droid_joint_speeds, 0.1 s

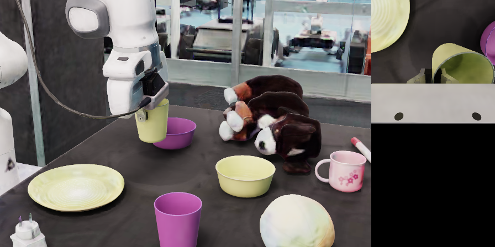R joints 1 -24 -2 -152 10 131 38, 397 14 138, 2 13 -99, -2 99 13, 2. Camera 844 -886 482, -35 87 -34, 93 37 0

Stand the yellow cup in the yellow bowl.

[0.01, 0.00, -0.01, 0.01, 0.00, -0.03, -0.02, 1.00]
